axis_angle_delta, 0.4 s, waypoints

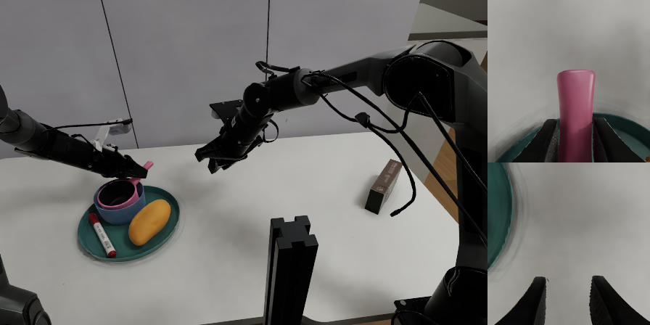R 369 25 126, 31 39 -87, 50 -84 -20, 26. L 433 214 77, 28 -69 -67, -64 -65 40, 20. Camera -194 54 563, 79 -12 -61, -15 -99 0

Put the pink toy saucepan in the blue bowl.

right position: 0.0 0.0 0.0; gripper: 2.6
left position: 0.1 0.2 -0.4; rotation: 0.97 -0.23 0.13 0.5; gripper: 3.6
